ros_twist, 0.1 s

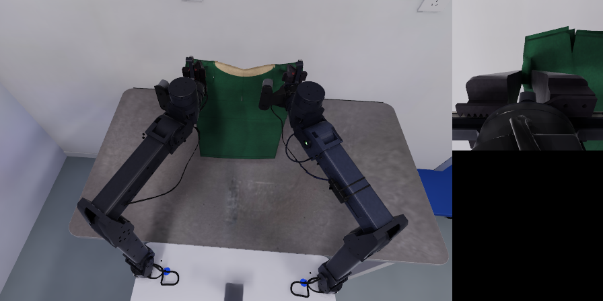R 475 -111 484, 99 12 2, 2 -1 -100, 12. L 466 144 486, 100 -3 2, 2 0 -100, 12. Camera -138 25 972, 55 4 -83, 8 -100 1

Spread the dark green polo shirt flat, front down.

right_twist: {linear: {x: 0.203, y: 0.011, z: -0.011}, angular: {x: 0.03, y: -0.25, z: 0.01}}
right_gripper: {position: 0.000}
left_twist: {linear: {x: 0.203, y: 0.008, z: -0.005}, angular: {x: 0.01, y: -0.24, z: 0.02}}
left_gripper: {position: 0.000}
